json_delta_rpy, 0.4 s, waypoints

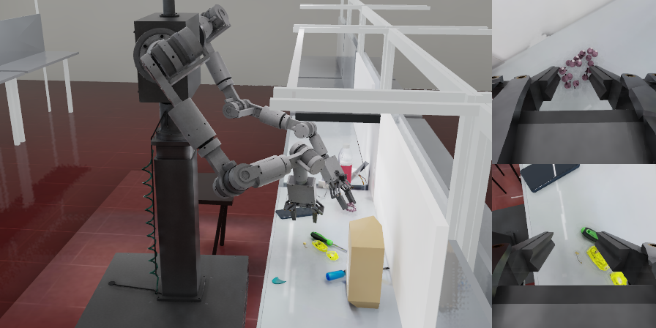R 519 -126 92, 11 45 -88, 97 -23 1, 62. L 712 148 27, 46 -37 -81, -62 -78 0, 46. Base. Camera 396 -1886 936, -5 94 -34, 100 5 0

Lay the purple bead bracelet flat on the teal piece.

{"right": {"position": {"x": -2.1, "y": 16.6, "z": 6.6}, "rotation": {"roll": 0.0, "pitch": 0.1, "yaw": -0.3}, "grip": 0.86}, "left": {"position": {"x": -18.6, "y": -12.3, "z": 33.5}, "rotation": {"roll": 0.1, "pitch": 0.3, "yaw": 0.0}, "grip": 0.56}, "base": {"forward": 0.0, "left": -0.1, "turn_left": 0.0}}
